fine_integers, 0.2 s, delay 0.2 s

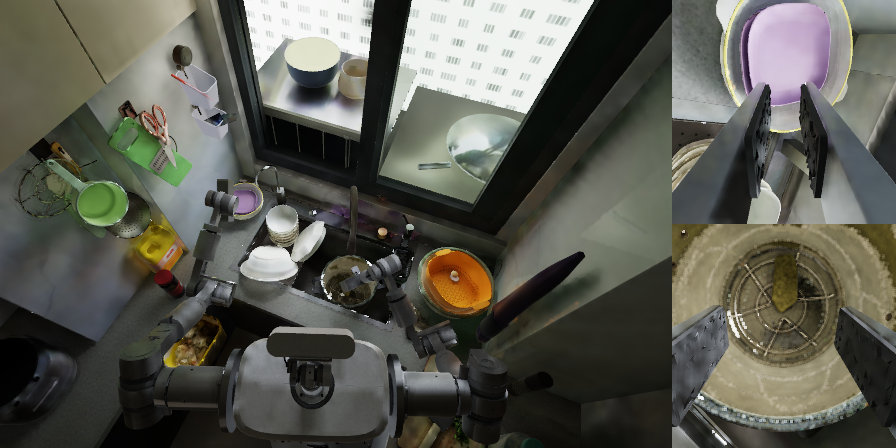R 490 -129 242, 30 16 -94, 47 -88 0, 57. L 783 402 384, 55 2 -83, 83 3 55, 15. Camera -113 -35 1638, 54 -1 -84, 2 -100 2
48990,-12947,24240,-29256,-7284,-5110,5661,78264,40174,38402,18554,19274,5821,1477

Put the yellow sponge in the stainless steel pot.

49008,-12926,24634,-29305,-7013,-5089,5602,78279,40165,38402,18546,19276,5823,1278
